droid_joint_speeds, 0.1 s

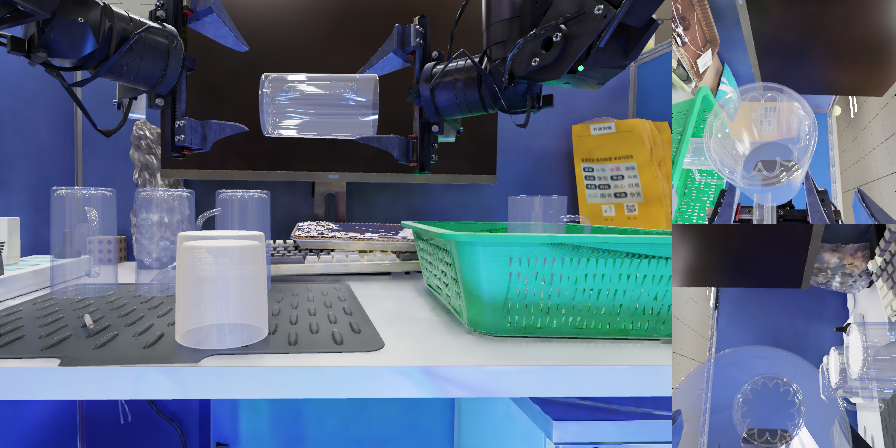R joints 18 106 68 40 -34 91, 480 -32 241, 60 80 -2, -3 -1 -100, 75. L joints -19 86 48 37 16 -88, 429 105 248, 81 -58 -3, 3 -1 100, 87. Camera -29 -2 119, 100 0 -4, 0 -100 1

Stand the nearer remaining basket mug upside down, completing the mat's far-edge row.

[0.00, 0.01, 0.01, 0.00, 0.00, 0.00, 0.35, 0.00, 0.00, 0.00, 0.00, 0.00, 0.00, 0.00]
